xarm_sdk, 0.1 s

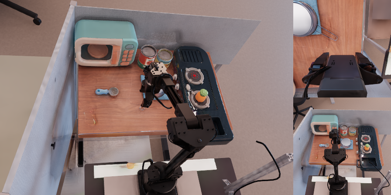R 260 19 125, -2 0 -100, -100 7 2, 55. Camera -197 246 890, 50 -25 -83, -14 -97 21
arm.set_servo_cartesian([260.1, 18.9, 124.7, 178.7, -0.2, -94.2])
arm.set_gripper_position(835)

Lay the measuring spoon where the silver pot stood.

finish()
